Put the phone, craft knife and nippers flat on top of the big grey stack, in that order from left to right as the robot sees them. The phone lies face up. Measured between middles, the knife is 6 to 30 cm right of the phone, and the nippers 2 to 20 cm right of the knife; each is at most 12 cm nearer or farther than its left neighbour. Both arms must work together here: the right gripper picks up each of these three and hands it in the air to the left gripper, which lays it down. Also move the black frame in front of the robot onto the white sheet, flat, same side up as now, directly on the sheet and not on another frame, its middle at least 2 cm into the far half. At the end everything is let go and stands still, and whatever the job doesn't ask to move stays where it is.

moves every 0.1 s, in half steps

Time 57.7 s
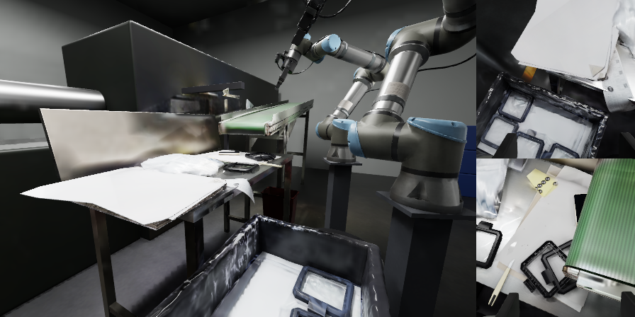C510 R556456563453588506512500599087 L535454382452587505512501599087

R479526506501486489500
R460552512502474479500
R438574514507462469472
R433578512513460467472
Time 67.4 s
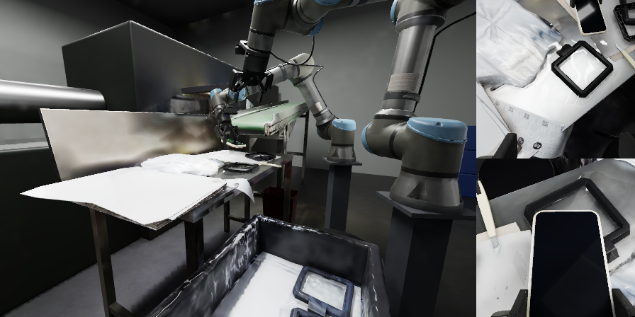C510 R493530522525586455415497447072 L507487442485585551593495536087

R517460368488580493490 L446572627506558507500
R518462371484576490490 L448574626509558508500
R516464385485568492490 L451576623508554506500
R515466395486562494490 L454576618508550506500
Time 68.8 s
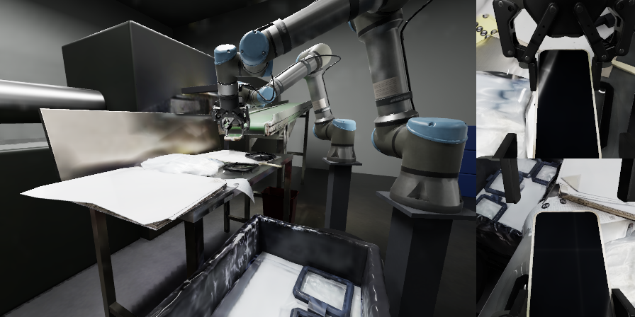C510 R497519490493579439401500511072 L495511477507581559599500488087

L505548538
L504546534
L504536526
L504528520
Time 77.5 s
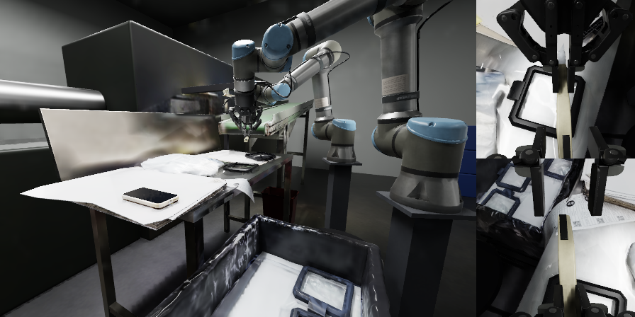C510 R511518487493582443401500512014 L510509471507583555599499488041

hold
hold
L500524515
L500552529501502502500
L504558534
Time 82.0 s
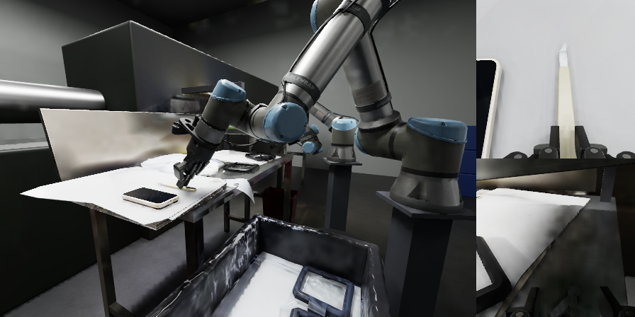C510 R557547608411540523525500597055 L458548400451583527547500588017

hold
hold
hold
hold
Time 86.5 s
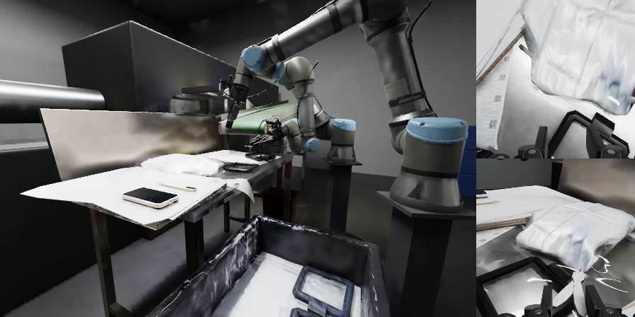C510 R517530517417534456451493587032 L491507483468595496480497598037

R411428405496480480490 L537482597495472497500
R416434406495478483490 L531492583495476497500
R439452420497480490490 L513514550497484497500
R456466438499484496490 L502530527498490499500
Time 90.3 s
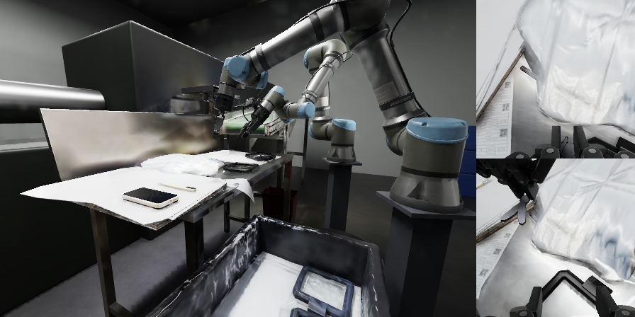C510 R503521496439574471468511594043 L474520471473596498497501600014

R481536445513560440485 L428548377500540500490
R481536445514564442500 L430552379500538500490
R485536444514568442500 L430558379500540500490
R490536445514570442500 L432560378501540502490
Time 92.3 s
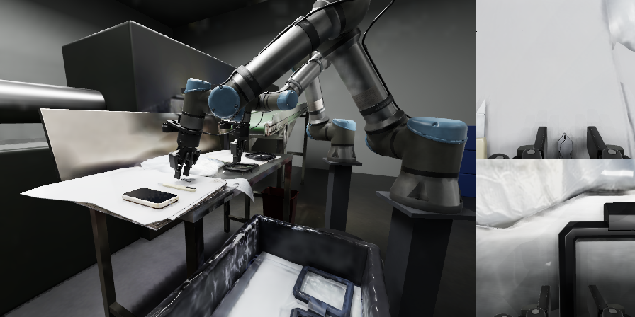C510 R499548480487599506539500592036 L451547427474595514547500588038

R501560502 L507408494
R501546502 L507412494
R500524500500500500464 L503446495
R500512500500500500464 L499474498
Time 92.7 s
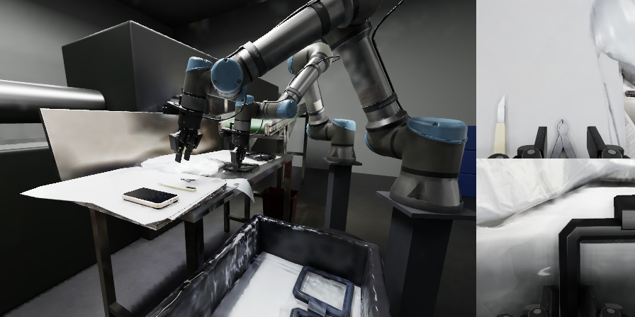C510 R499556481487599506539500592026 L452534426474595514547500588038

R500504500500500500466 L498496499
R502504499500500500482
R502502501500500500483
R502502501500500500483
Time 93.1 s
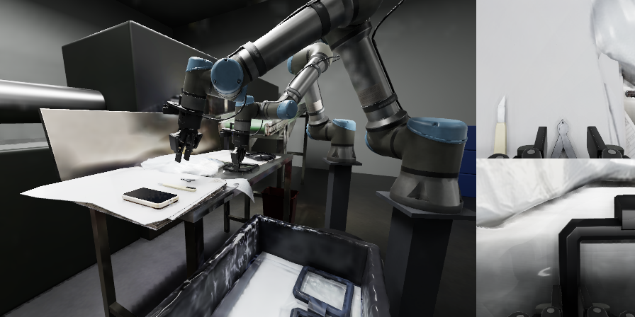C510 R499556481487599505539500592017 L452534426473595514547500588038

R502502501499500498483
hold
R510476499
R518452497
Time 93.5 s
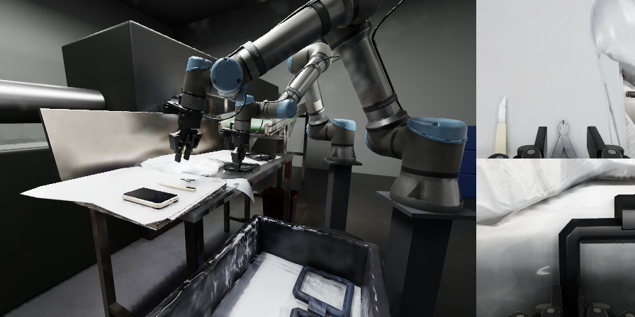C510 R500554481488599505539500592017 L452534426473595514547500588038

R532440516502502499490
R542450535501506498490
R551462579504510493490
R553470607503514489490
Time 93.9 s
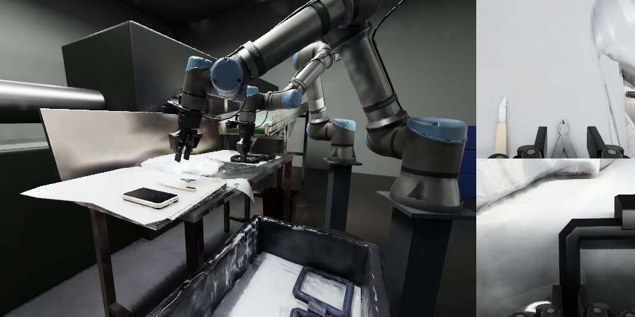C510 R508546490491599508543497590017 L452534426473595514547500588038

R536480633503514489490
R518486637500512492490
R485490640499506496490
R468494637
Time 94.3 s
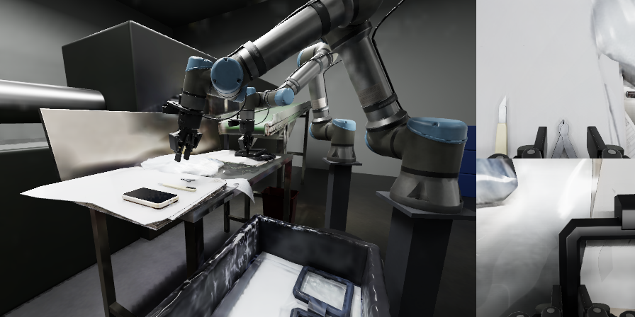C510 R510543515496600509548494587017 L452534426473595514547500588038

R445496631499498502490
R438500627499496502490
R426500622499492504490
R421502622500490506490
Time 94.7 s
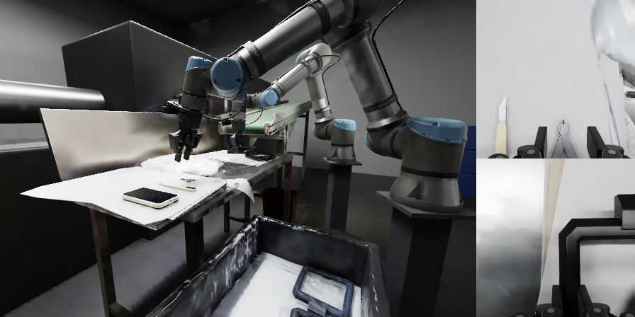C510 R498543539494600508545496589017 L452534426473595514547500588038

R418506618500490508490
R419508620500490508490
R425516612498490507490
R430524607496488507490
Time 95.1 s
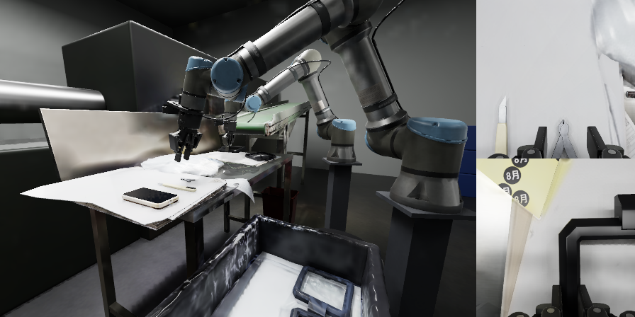C510 R484545560489599507540498592017 L452534426473595514547500588038

R452538571497492505490
R471544542499494502490
R491540511
R495532506
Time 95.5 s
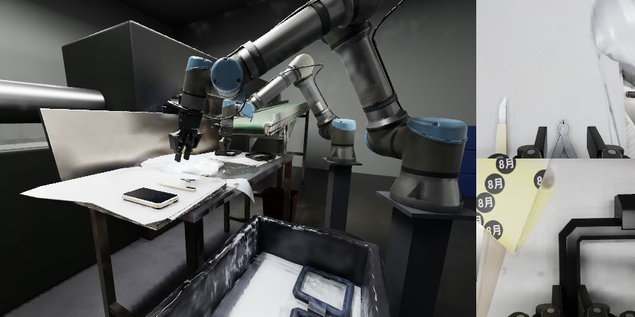C510 R479552568487599505537500593017 L452534426473595514547500588038

R500518500
R500510500
hold
hold
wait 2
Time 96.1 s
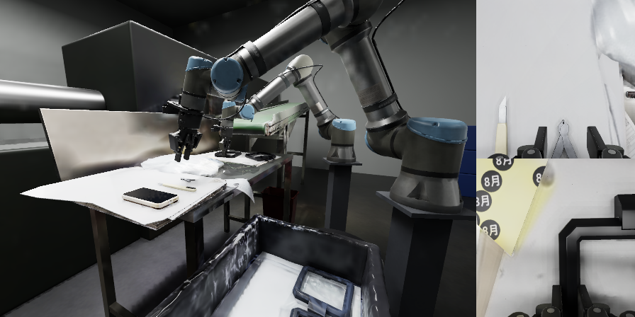C510 R479554568487599505537500593017 L452534426473595514547500588038

R500498500500500500519
R500498500500500500519
R500496500500500500519
R500494500500500500510
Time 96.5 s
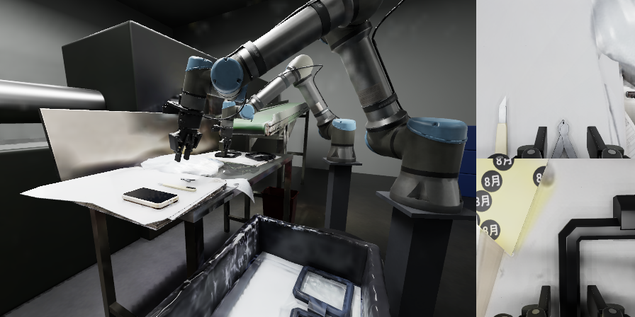C510 R479554568488599505537500593035 L452534426473595514547500588038

R500472500
R500452500
R498424499
R500414500
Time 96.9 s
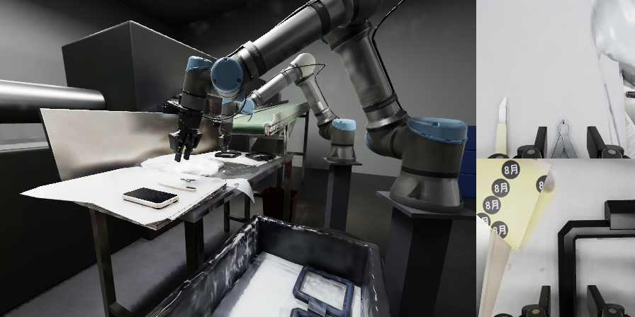C510 R479545568488599505537499593035 L452534426473595514547500588038

R498420501
R500438500
R500468500
R500484500
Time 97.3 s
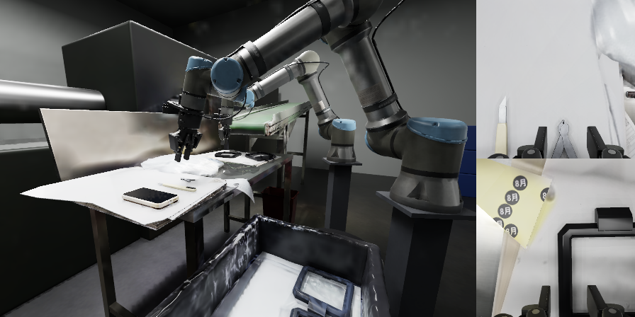C510 R479536568488599505537499593035 L452534426473595514547500588038

R500496500
R500496500
hold
hold
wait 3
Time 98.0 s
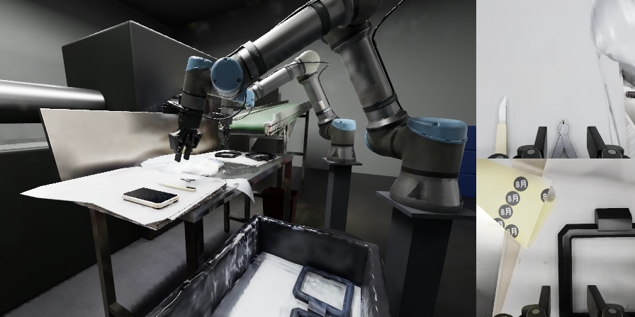C510 R479535568487599505537500593035 L452534426473595514547500588038

hold
hold
hold
hold
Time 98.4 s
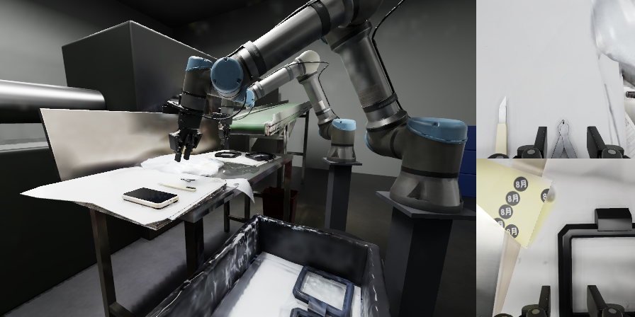C510 R479535568487599505537500593035 L452534426473595514547500588038

hold
hold
hold
hold
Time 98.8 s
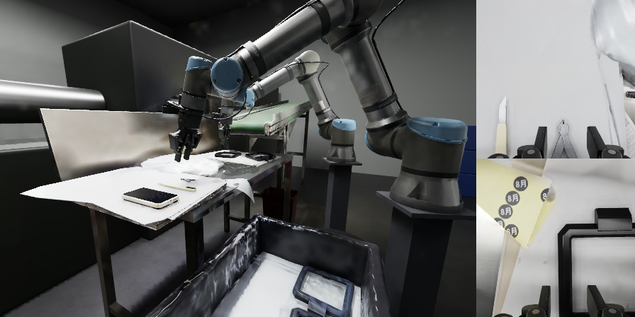C510 R479535568487599505537500593035 L452534426473595514547500588038

hold
hold
hold
hold
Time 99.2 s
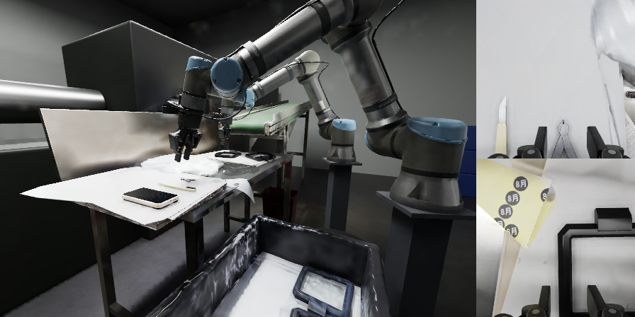C510 R479535568487599505537500593035 L452534426473595514547500588038

done
